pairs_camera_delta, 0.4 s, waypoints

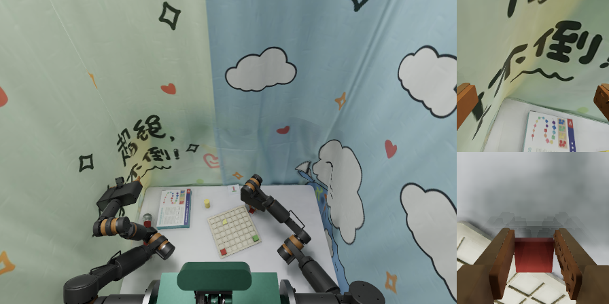R 132 301 1235, 2 64 77, 86 38 -34, 23. L -421 125 983, -5 -43 90, 96 -27 -8, 72. Camera 1174, -2 -64 -76

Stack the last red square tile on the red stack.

R: position x=-45 y=+23 z=-61 rotation rx=-0.2 ry=-10.0 rz=-11.8 grip=-5 | L: position x=+0 y=+0 z=+0
